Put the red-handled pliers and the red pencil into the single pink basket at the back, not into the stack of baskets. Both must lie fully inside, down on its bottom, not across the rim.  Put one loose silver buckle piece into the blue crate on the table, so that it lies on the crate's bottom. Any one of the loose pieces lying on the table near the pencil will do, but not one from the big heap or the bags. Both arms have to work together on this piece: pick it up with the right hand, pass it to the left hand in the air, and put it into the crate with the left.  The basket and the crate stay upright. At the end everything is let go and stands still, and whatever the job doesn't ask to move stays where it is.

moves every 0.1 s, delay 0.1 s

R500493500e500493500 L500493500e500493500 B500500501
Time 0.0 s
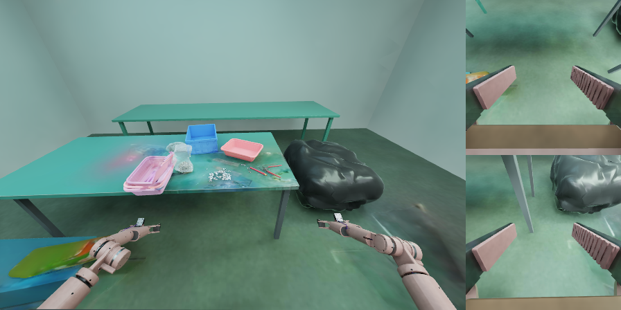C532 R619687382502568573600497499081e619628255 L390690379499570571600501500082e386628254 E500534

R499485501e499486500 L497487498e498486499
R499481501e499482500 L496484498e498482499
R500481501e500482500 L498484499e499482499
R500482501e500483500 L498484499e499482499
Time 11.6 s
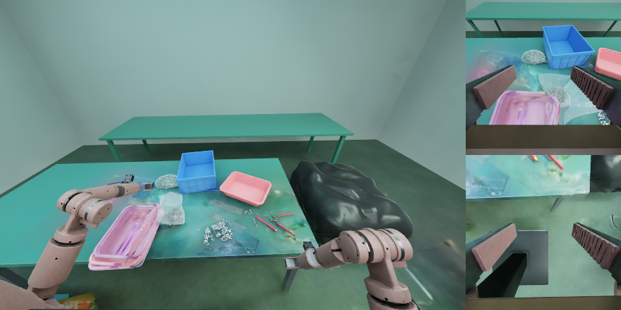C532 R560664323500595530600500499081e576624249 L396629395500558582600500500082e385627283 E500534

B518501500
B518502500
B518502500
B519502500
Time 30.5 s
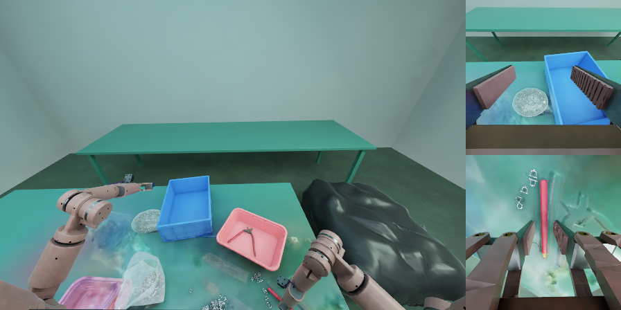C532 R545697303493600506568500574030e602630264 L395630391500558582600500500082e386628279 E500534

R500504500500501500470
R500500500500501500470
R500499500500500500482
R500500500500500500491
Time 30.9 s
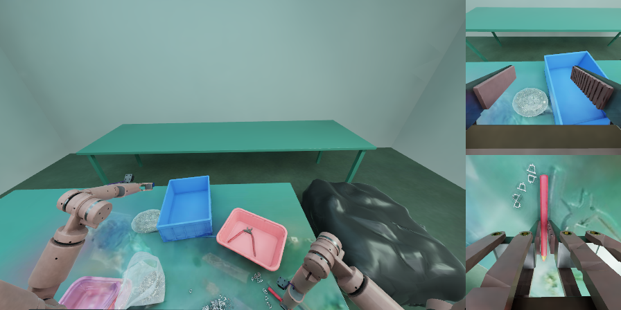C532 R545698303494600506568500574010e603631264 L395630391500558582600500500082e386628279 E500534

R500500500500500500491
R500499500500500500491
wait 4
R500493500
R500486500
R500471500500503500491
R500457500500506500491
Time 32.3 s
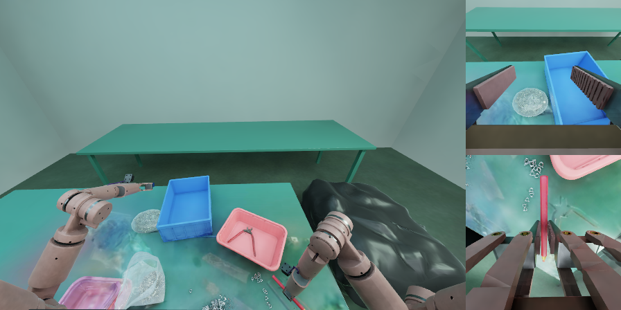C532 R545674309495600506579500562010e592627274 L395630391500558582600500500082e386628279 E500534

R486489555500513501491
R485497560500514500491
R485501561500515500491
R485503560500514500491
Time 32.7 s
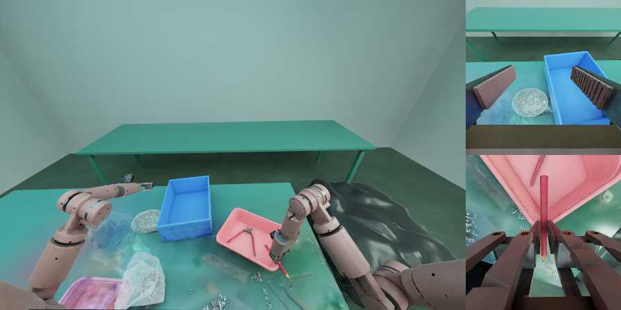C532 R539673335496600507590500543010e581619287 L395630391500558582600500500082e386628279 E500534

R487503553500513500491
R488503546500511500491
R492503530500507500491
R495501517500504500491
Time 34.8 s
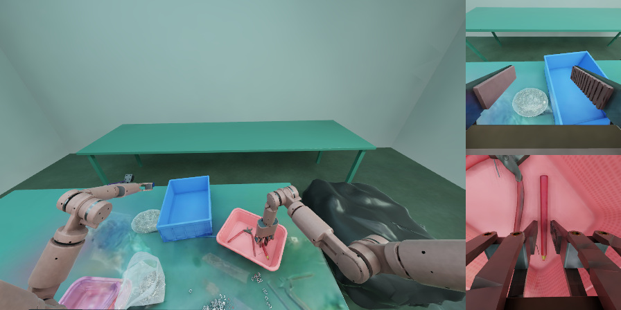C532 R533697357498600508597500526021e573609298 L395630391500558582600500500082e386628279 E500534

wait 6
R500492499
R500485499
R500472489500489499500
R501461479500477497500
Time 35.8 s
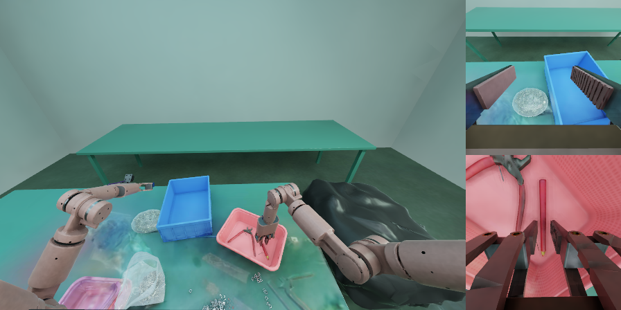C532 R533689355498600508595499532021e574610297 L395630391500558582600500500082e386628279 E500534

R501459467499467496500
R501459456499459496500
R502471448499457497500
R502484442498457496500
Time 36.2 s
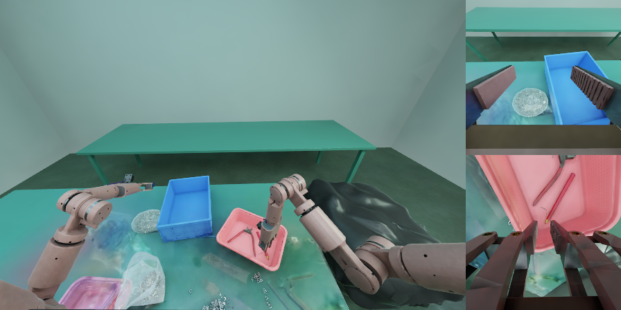C532 R533673335500600505559496581021e579614294 L395630391500558582600500500082e386628279 E500534

R502499439498457496500
R502510439498457497500
R503526448497460497496
R502538458497462498500
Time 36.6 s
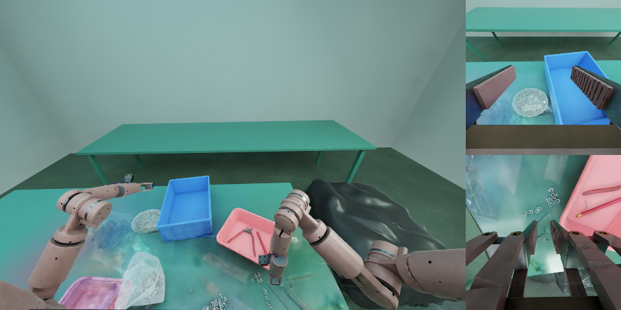C532 R534677310502600502496498600020e587620288 L395630391500558582600500500082e386628279 E500534

R503541474498477499500
R503540489499491499500
R502529495500497499500
R502519498
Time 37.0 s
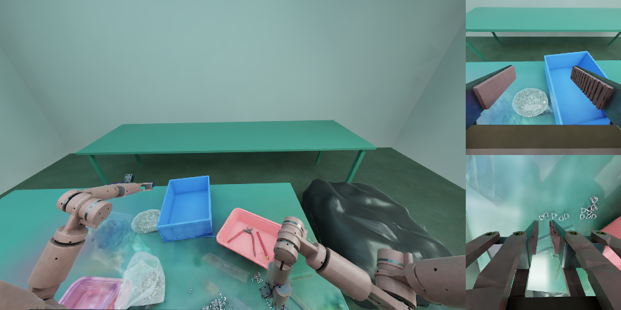C532 R535693303503600501474500597018e592623284 L395630391500558582600500500082e386628279 E500534

R500509500
hold
hold
hold
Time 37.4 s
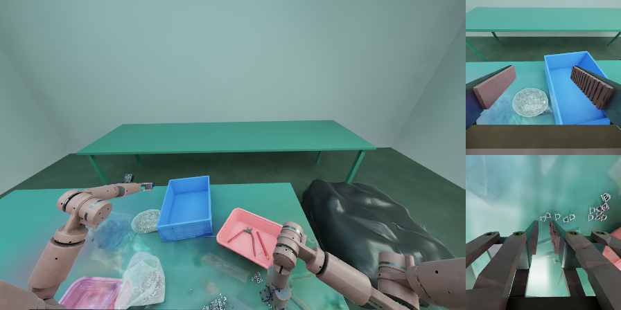C532 R535696302503600501474500597018e592624283 L395630391500558582600500500082e386628279 E500534

R500500500500499500482
R501500502500499500482
R501500503500500500494
R500500502
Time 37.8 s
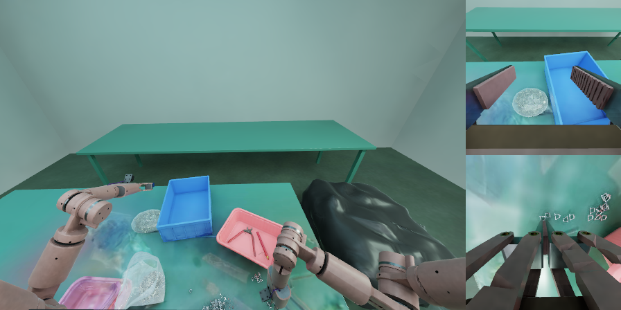C532 R535696303503600501474500596000e592624283 L395630391500558582600500500082e386628279 E500534

R500499502
R500499503
R500500503
R500500502
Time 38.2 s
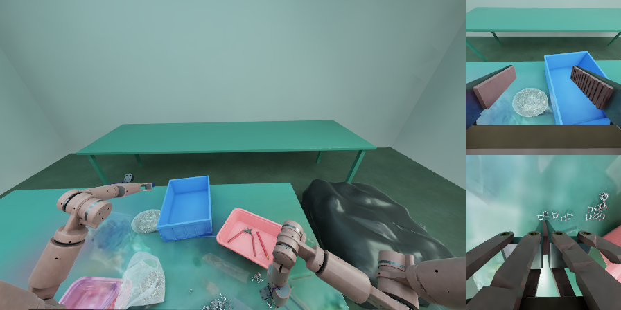C532 R535696304503600501474500596000e592623284 L395630391500558582600500500082e386628279 E500534

R500500502
R501500502
R501500503
R500500503
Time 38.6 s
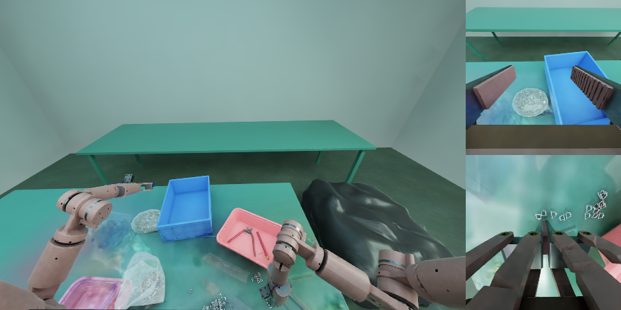C532 R535696305503600501474500596000e593623284 L395630391500558582600500500082e386628279 E500534

R500500502
R500500502
R500500503
R500500503
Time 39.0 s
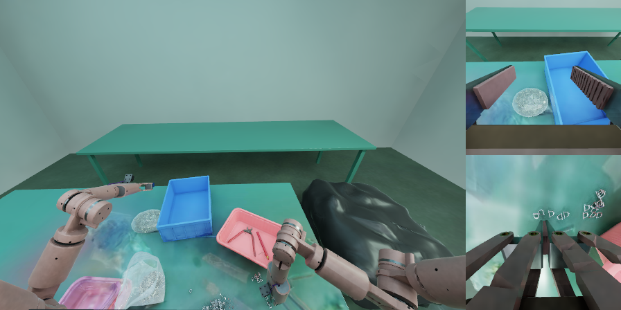C532 R535696306503600501474500596000e592623285 L395630391500558582600500500082e386628279 E500534

R500500502
R500500502
R500500503
R501501502
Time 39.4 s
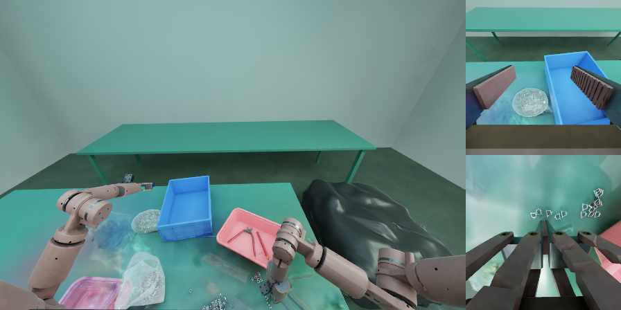C532 R535696307503600501474500596000e592623285 L395630391500558582600500500082e386628279 E500534

R501501502
R500500502
R500501502
R500501502
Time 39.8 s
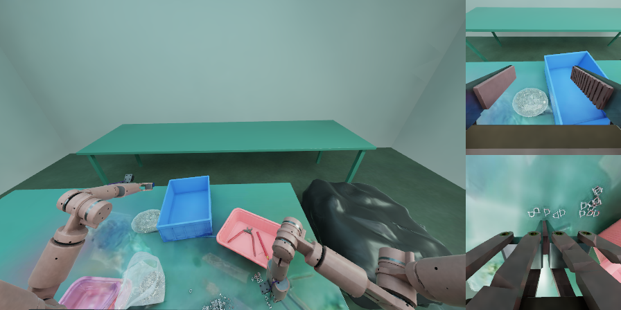C532 R535697308503600501474500596000e593623286 L395630391500558582600500500082e386628279 E500534

R500501502
R500501502
hold
R500501500
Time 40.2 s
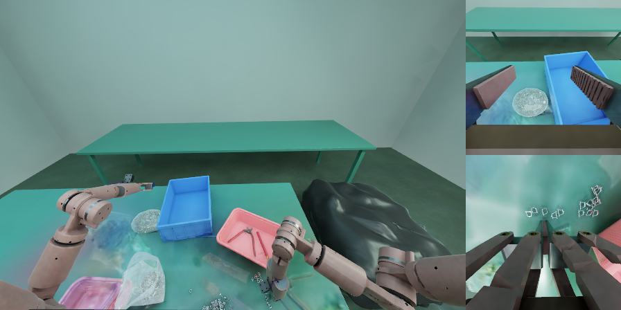C532 R535697309503600501474500596000e592623286 L395630391500558582600500500082e386628279 E500534

hold
R500501500
hold
R500501500
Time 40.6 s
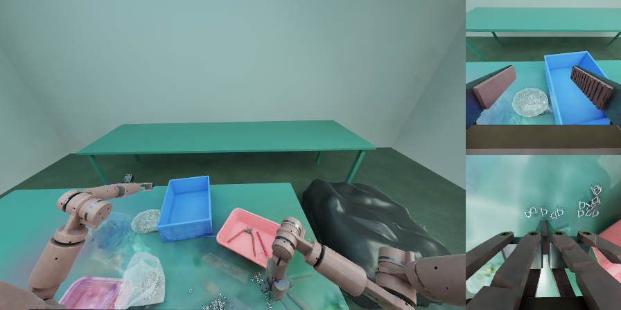C532 R535698309503600501474500596000e593623286 L395630391500558582600500500082e386628279 E500534

hold
R500501500
R500501500
R500501500
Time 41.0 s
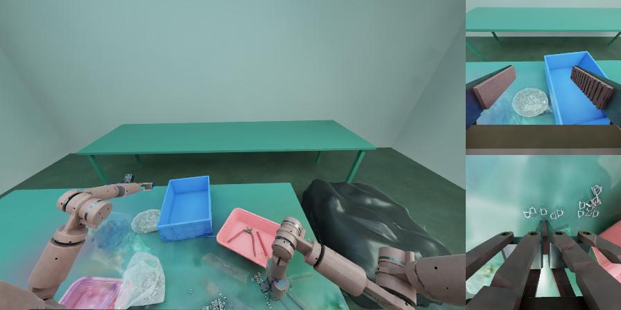C532 R535698309503600501474500596000e593623286 L395630391500558582600500500082e386628279 E500534

R500502500
hold
R500501500
hold
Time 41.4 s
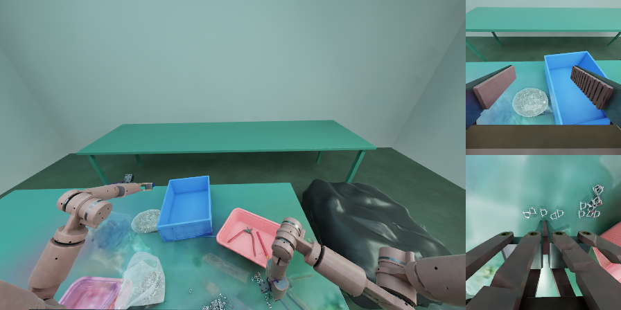C532 R535699309503600501474500596000e593623286 L395630391500558582600500500082e386628279 E500534

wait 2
R500499500
R500498500
hold
R499500499
R498500499
R493500498
R489500497
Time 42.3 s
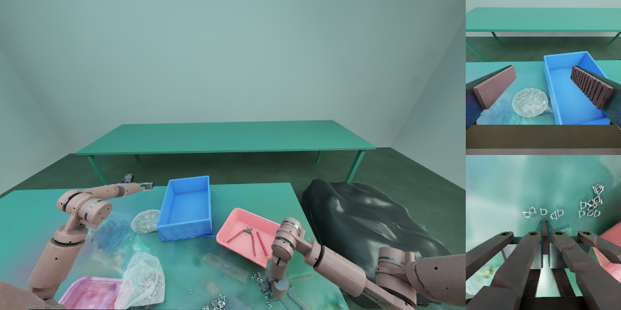C532 R535699309504600501474500596000e592623286 L395630391500558582600500500082e386628279 E500534

R486500496
R500500500500500500500 B500500500
R500500500500500500500
R502500499
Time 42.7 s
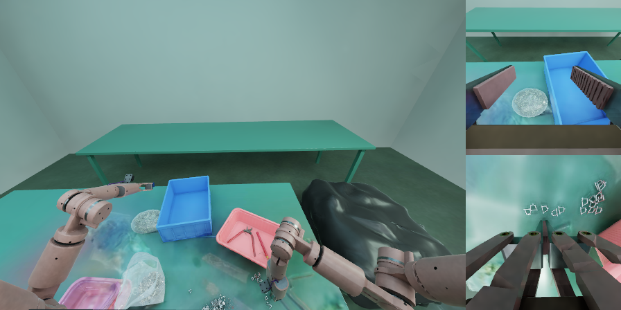C532 R536698309505600501474500597000e592622286 L395630391500558582600500500082e386628279 E500534

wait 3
R499500500
R498501500
R497500500500500501500
R497500500
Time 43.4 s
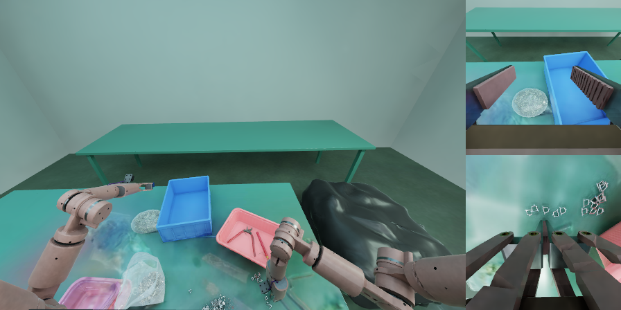C532 R536698308505600501474501597000e591622286 L395630391500558582600500500082e386628279 E500534

R498501500
R498501500499500501500
R497500500
hold
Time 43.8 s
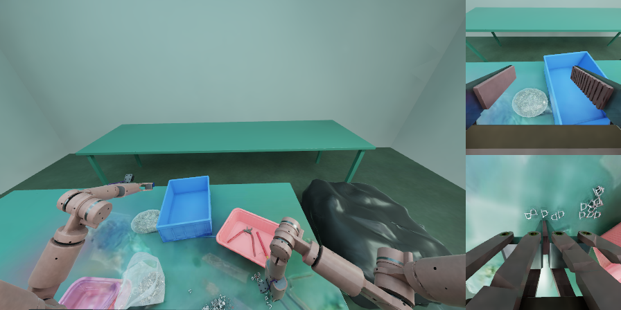C532 R535699308504600500474501597000e591622286 L395630391500558582600500500082e386628279 E500534

R499500500
R498500500
R500500500
R500500500
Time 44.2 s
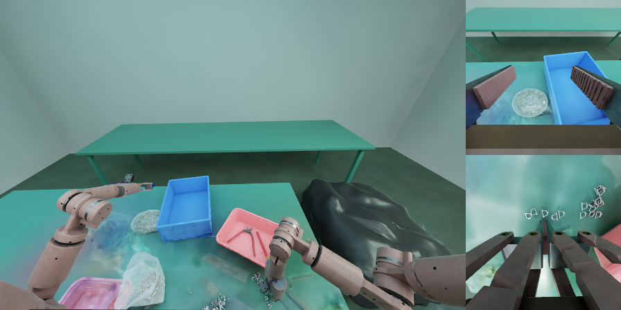C532 R534699308504600500474501597000e591622286 L395630391500558582600500500082e386628279 E500534

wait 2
R499500500
R498500499
R497500499
R497500499
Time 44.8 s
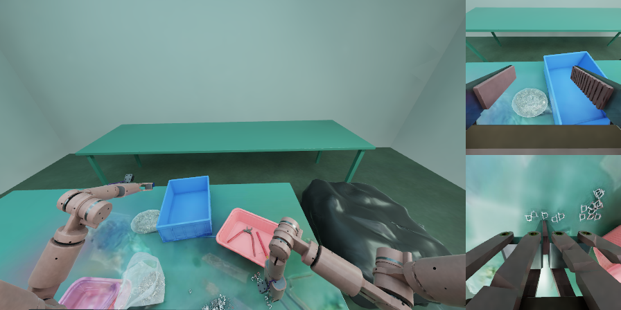C532 R534699308504600500474501597000e590622285 L395630391500558582600500500082e386628279 E500534

R498500500
R500500500
hold
hold
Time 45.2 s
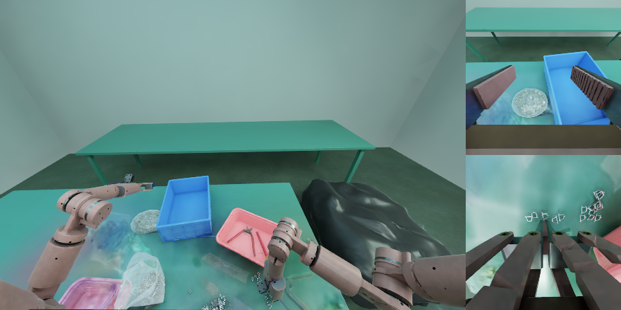C532 R534699308504600500474501597000e590622285 L395630391500558582600500500082e386628279 E500534

hold
R498499500
R498499500
R496500499
R494500498
R495499499
R495500499
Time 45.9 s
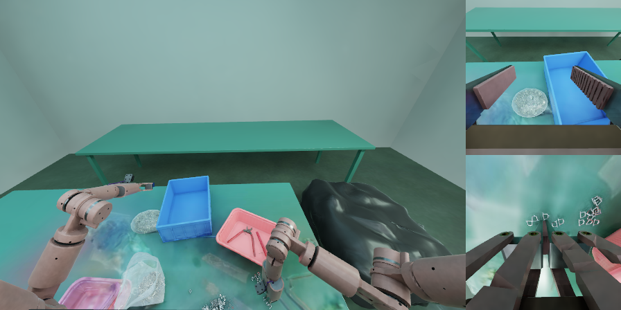C532 R531698307504600500474501596000e588622285 L395630391500558582600500500082e386628279 E500534

R495500499
R495500498
R496500498
R497500499
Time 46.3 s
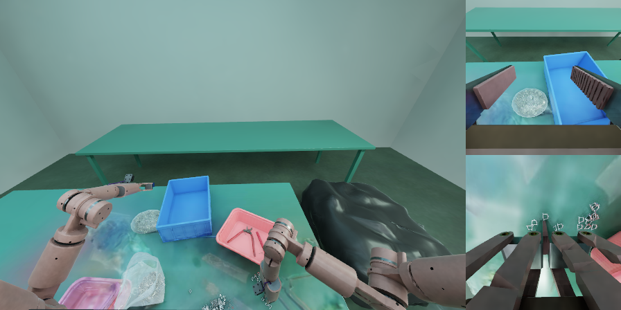C532 R530699307504600500474501596000e586621285 L395630391500558582600500500082e386628279 E500534

R497500499
R497500499
R496499500
R497499500
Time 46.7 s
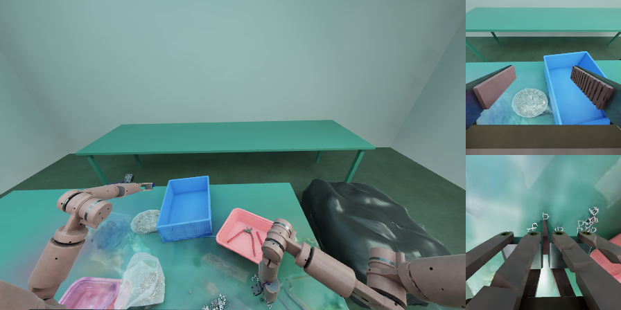C532 R528698307504600500474501596000e585621285 L395630391500558582600500500082e386628279 E500534

R497500499
R498500499
R498500500
R498500500
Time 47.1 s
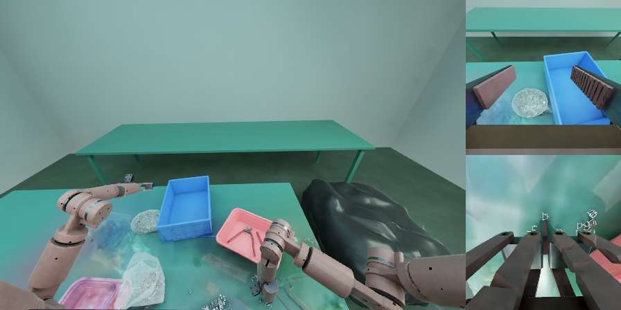C532 R527699306504600500474501596000e584621285 L395630391500558582600500500082e386628279 E500534

R497500499
R497500499
R498500499
R498500499
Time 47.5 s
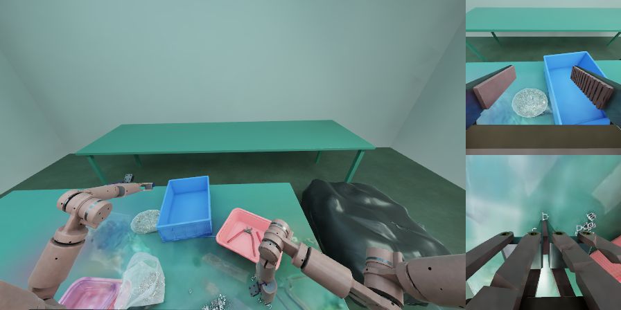C532 R526698306504600500474501596000e584621285 L395630391500558582600500500082e386628279 E500534

R497500499
hold
hold
hold
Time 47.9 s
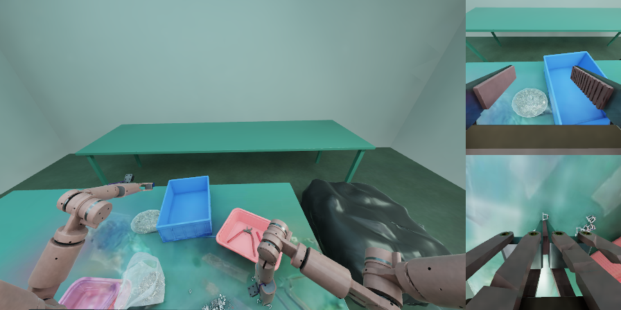C532 R526699306504600500474501597000e583620284 L395630391500558582600500500082e386628279 E500534

hold
R500494500500502500500
R500488500500504500500
R498490499500523501514
R497494498501541501507
R496495496500545501507
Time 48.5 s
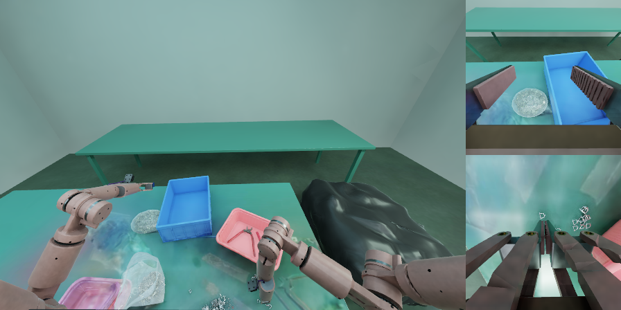C532 R525695306504600500509500600008e581621281 L395630391500558582600500500082e386628279 E500534

R496495496500546501500
R496496496499547500506
R495496495499547500506
R495496496500545500508
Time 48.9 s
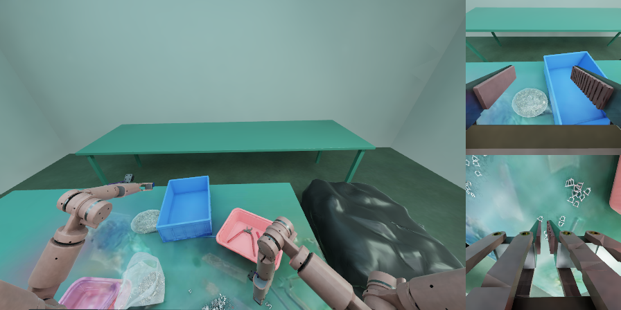C532 R524693305502600498575500566012e575621272 L395630391500558582600500500082e386628279 E500534

R495496496499543500506
R495500496499529501505
R496504496500516501500
R498510497500508500500e505502503
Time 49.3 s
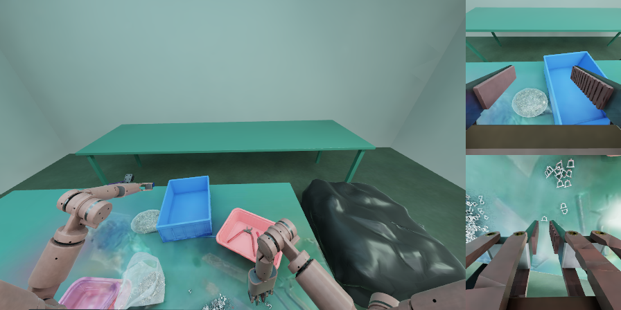C532 R522693304501600497597500524018e570621267 L395630391500558582600500500082e386628279 E500534

R499515498e508503509
R502509501
R501502500
hold
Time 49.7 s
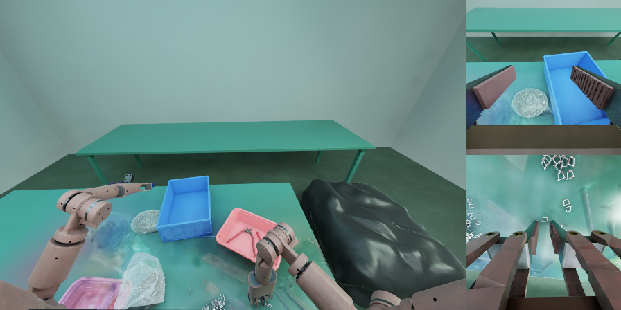C532 R522697303501600496597500523018e572621267 L395630391500558582600500500082e386628279 E500534

hold
R500501500
R501502499
R501502499
R501502500
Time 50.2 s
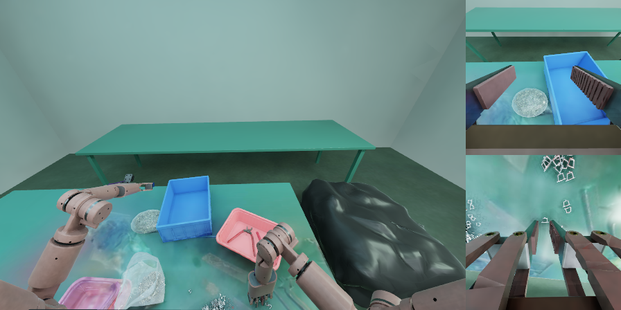C532 R522697303501600497597500523018e572622267 L395630391500558582600500500082e386628279 E500534

R501502500e505501507
R501503499500499500500e506501508
R501502501
hold
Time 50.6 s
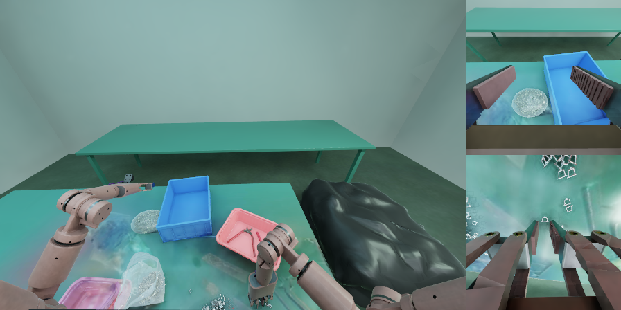C532 R522698303501600496597500524018e574622269 L395630391500558582600500500082e386628279 E500534

R500501500
R500502500
hold
R500502500e503500507
